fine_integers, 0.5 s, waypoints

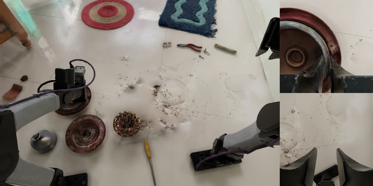R 265 -481 320, 47 -30 -83, -54 -84 -1, 38. L 375 220 50, 64 -14 -75, -21 -98 0, 10. Camera -58 17 704, 52 -9 -85, -17 -99 0
26534,-48064,31953,27441,-8081,8419,3812,37533,22016,4987,28553,-3060,10734,1045

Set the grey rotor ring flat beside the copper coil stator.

26524,-48055,31947,27445,-8076,8413,3902,38188,19103,15691,27751,-3568,12152,0
